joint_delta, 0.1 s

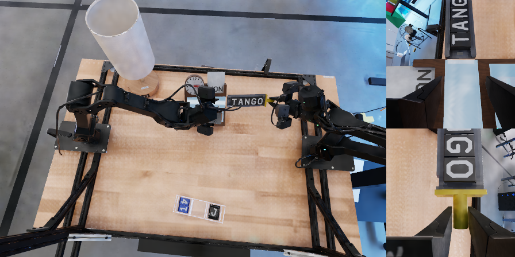R joints -41 47 14 -4 3 -61, 183 -260 113, 56 57 -60, 70 7 71, 14. L joints 4 111 72 -2 -35 31, 130 -34 142, 61 -57 -55, -70 -6 -71, 44. Camera -241 29 905, 34 2 -94, 7 -100 0

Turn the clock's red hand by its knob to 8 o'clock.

R517515504509515512486 L500500500500500500501
